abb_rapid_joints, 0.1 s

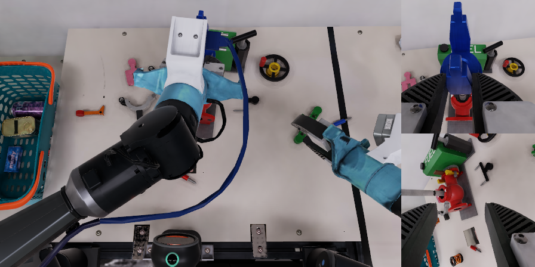R joints -22 51 -34 54 54 -6, 259 -210 198, 68 45 -59, -30 -57 -77, 53. L joints -57 96 -90 43 57 -61, 367 -6 271, 78 -13 -61, -15 -99 2, 26. Camera 106 -15 709, 28 1 -96, 0 -100 -1
T_ROB_R: MoveAbsJ [-21.6,50.7,-33.9,54.5,53.8,-5.6], vmax, fine, tool0;
T_ROB_R: g_MoveTo 52.7;
T_ROB_L: MoveAbsJ [-56.7,96.4,-90.2,43.5,56.6,-61.0], vmax, fine, tool0;
T_ROB_L: g_MoveTo 26.1;

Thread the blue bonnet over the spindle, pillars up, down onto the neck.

T_ROB_R: g_MoveTo 53.1;
T_ROB_L: MoveAbsJ [-56.6,96.4,-87.3,44.7,54.8,-63.1], vmax, fine, tool0;
T_ROB_L: g_MoveTo 0.0;
